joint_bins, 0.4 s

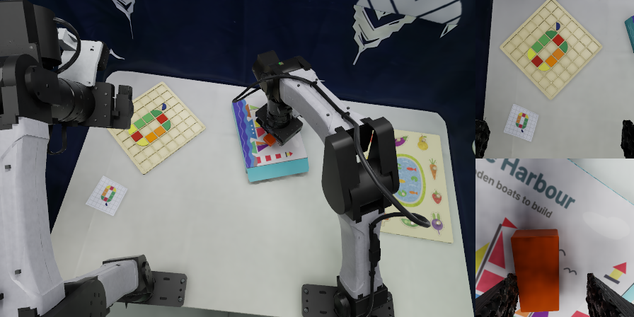R joints 25 127 105 -68 4 69, 389 -58 61, 2 -7 -100, -70 -71 4, 49. L joints 12 76 98 -83 6 10, 275 274 323, 48 1 -88, 0 -100 -1, 94. Camera -13 22 793, 41 2 -91, 8 -100 1

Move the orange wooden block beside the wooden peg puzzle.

128 129 127 130 127 129 56 128 128 128 128 128 128 255
